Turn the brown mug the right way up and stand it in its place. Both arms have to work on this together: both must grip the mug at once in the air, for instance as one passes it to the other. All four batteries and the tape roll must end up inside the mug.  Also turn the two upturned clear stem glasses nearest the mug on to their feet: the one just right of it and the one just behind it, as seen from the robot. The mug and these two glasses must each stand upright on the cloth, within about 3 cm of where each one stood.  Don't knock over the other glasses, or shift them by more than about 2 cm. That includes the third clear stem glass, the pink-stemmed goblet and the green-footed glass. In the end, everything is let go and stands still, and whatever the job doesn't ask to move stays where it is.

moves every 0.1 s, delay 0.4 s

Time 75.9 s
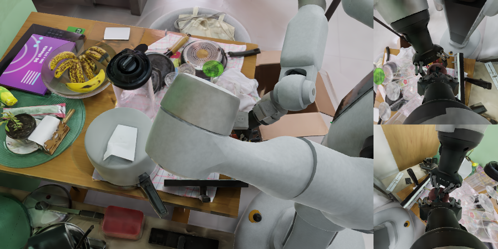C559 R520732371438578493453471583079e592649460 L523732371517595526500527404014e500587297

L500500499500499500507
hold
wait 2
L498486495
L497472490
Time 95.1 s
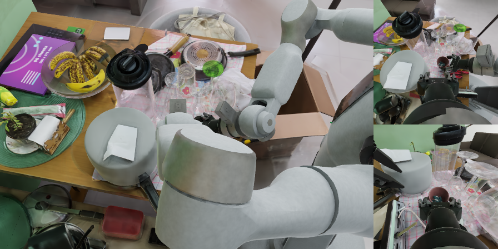C559 R494749391432567528540501592080e587673446 L490720367494588548600504507061e504583275

hold
R503485499
R506471497
R504462494500497501500
R504462495500495502500
R505465496501495502500e507490511
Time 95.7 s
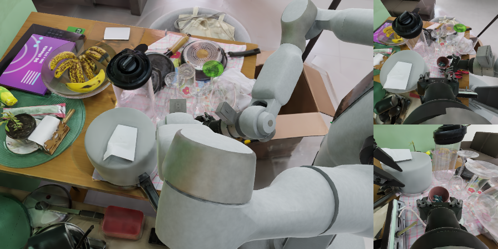C559 R495749391432568528539502592089e587674446 L490720367494588548600504507061e504583275

R505466495501492502500e511488513
R503464494500490503500
R503462496500489504500
R502473497500492503500
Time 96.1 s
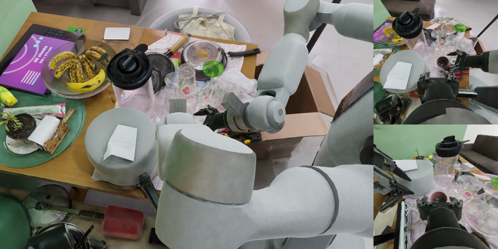C559 R497735389430567526536501593089e588668450 L490720367494588548600504507061e504583275

R504474500500492502500
R505468499499490502500
R504461502499489503500
R503474501499493503500
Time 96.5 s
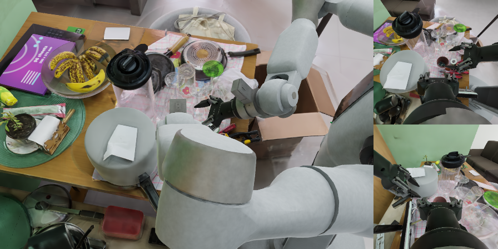C559 R499721387425564516523502597089e593661456 L490720367494588548600504507061e504583275

R504475506498493502500e530488514 L508500503500498498500
R508470506495489501500e544483518 L517500506500495497500
R507463513495490502500 L522501507499495497500
R508465515495489502500 L528506510498494497500
